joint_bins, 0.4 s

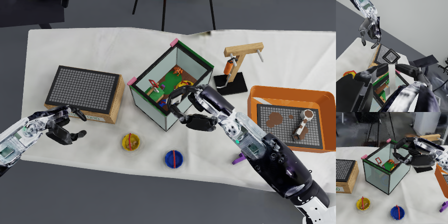R joints -43 -33 39 -97 -2 5 6, 381 7 234, 12 98 -17, 84 -1 55, 9, tips 20 7 147, 12 44 143, 0 30 93, -13 21 91, -33 33 92. L joints -20 77 -31 -110 20 40 -25, 334 236 108, 20 -74 -64, 96 26 0, 29, tips 18 13 147, 29 63 137, 28 31 78, 40 30 74, 52 31 72. Camera 143 -19 770, 37 5 -93, 12 -99 0

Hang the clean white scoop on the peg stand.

153 120 113 122 119 139 108 0 128 128 128 128 128 128 128 128 128 128 128 128 128 128 128 128 128 128 128 128 128 128 98 128 128 128 128 128 128 128 128 128 128 128 128 128 128 128
